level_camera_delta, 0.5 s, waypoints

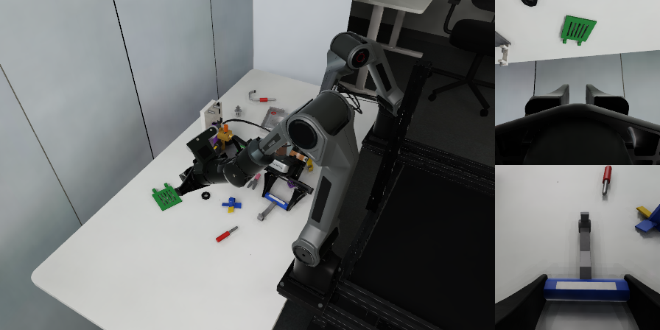R 90 835 734, -43 72 -55, -78 0 62, 80. L -153 675 680, -64 58 51, -63 -1 -78, 20. Camera 851, 0 69 73, 100 0 0

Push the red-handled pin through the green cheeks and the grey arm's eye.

R497497499499500501459 L500500500500500500501
